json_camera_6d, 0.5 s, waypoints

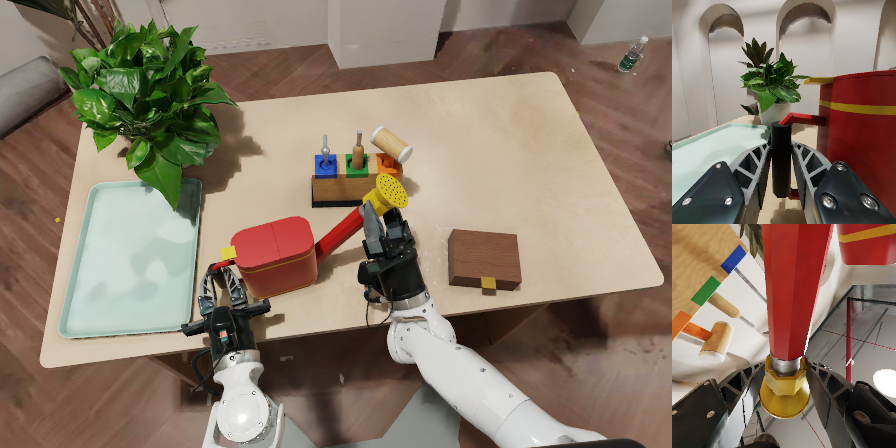R 74 -31 736, -31 -94 -11, -54 27 -80, 42. L -212 87 792, -30 -84 46, 96 -26 14, 19. Camera 817, 0 -48 -88
{"right": {"position": [0.074, -0.031, 0.736], "rotation": [-0.785, 0.188, 0.590, -0.535, 0.273, -0.799], "gripper": 0.042}, "left": {"position": [-0.212, 0.087, 0.792], "rotation": [-0.002, -0.483, -0.876, 0.955, -0.260, 0.141], "gripper": 0.019}}

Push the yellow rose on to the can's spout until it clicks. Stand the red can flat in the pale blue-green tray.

{"right": {"position": [0.065, -0.023, 0.746], "rotation": [-0.790, 0.185, 0.584, -0.534, 0.262, -0.804], "gripper": 0.000}, "left": {"position": [-0.212, 0.087, 0.792], "rotation": [-0.001, -0.483, -0.876, 0.956, -0.258, 0.141], "gripper": 0.000}}
